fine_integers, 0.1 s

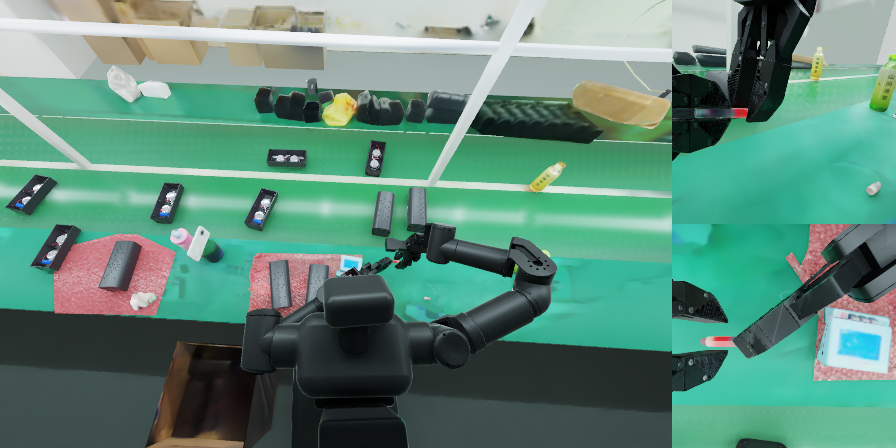R 360 -229 121, 0 20 -98, 100 0 -1, 31. L 359 -189 120, 54 -76 -36, -34 20 -92, 11. Camera -43 37 1244, 46 0 -89, 0 -100 0
36010,-22885,12081,-21149,-21060,-2134,3072,35877,-18920,12041,-9103,22206,-15981,1114

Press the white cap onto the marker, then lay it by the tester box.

36010,-22885,12080,-21139,-21043,-2134,3266,35879,-18921,12048,-9112,22182,-16006,0
